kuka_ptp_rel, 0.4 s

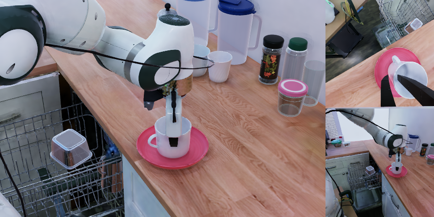R joints -5 -4 5 -132 3 134 -87, 522 3 75, 6 5 -100, 75 65 7, 30. Camera -201 -610 798, 62 56 -55, 67 -74 0

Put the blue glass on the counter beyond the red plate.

PTP_REL {A1 0.02, A2 -1.41, A3 0.02, A4 0.94, A5 0.03, A6 -2.25, A7 0.12}
GRIP(31.8)
